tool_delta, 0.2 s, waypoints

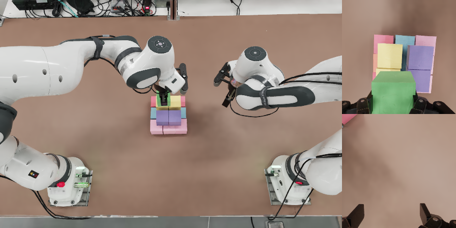R 281 913 427, 1 100 -1, 57 0 82, 86. L -43 829 396, -2 100 0, 6 0 -100, 55. Camera 1039, -1 94 35, 100 1 0

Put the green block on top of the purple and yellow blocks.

R501502494500501501499 L518519512500502505459
